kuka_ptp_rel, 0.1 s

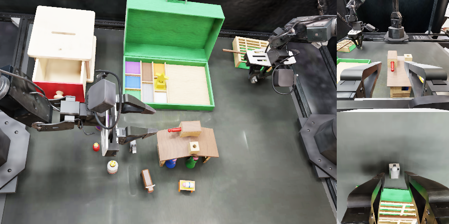R joints -51 4 38 -1 46 -144, 241 -278 20, 1 -1 -100, -6 100 -1, 29. L joints 3 -9 70 3 -53 0, 11 95 158, 3 -99 -12, -100 -3 0, 40. Camera -260 191 700, 46 -21 -86, -10 -98 19

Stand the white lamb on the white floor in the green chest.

R: PTP_REL {A1 0.00, A2 0.00, A3 0.01, A4 -0.01, A5 -0.05, A6 -0.01}
R: GRIP(26.6)
L: GRIP(39.7)
